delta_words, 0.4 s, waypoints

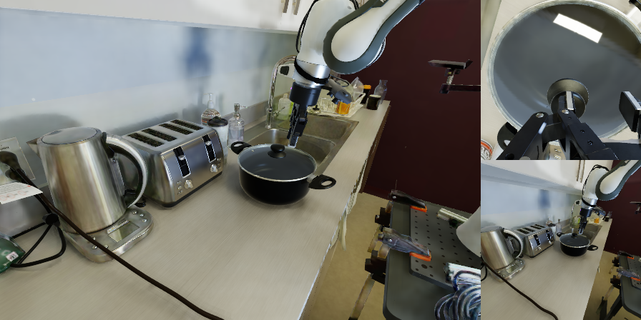R 156 259 632, -13 99 6, -12 4 -99, 49. Camera 450, 1 46 89, 100 -3 0

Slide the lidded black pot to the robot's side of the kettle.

R right 33 down 1 near 37 ccw 17 tipright 3 close 13
